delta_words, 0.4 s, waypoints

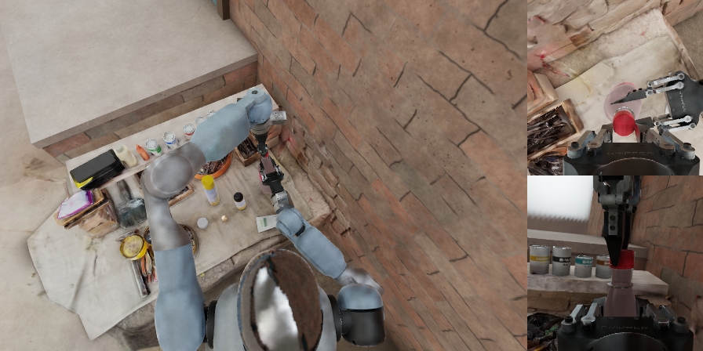R 13 1029 582, -29 8 95, 95 -10 30, 38. L 5 968 577, 7 100 4, 4 4 -100, 29. Camera 1350, 0 90 44, 100 -1 0

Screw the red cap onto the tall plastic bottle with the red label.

R right 1 close 38 L right 1 down 14 near 1 tipaway 0 close 29
